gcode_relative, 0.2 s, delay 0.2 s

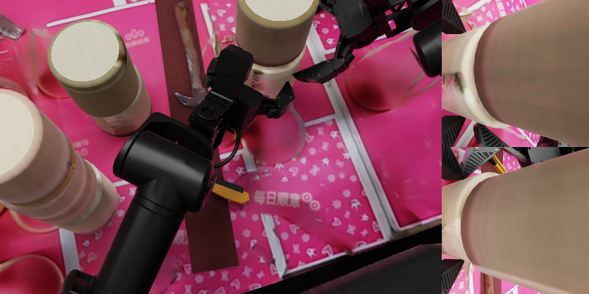R 500 -227 140, 17 81 -56, 98 -20 0, 105. L 491 -181 121, 53 -62 -58, -76 -64 -1, 107. Camera 149 36 870, 29 -11 -95, -36 -93 0

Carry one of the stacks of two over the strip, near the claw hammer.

T1 G91 G1 X0.6 Y-1.1 Z-15.9 A0.0 B0.0 C0.0 S92.6
T2 G91 G1 X0.9 Y-0.5 Z-15.9 A0.0 B-0.1 C-0.2 S92.7
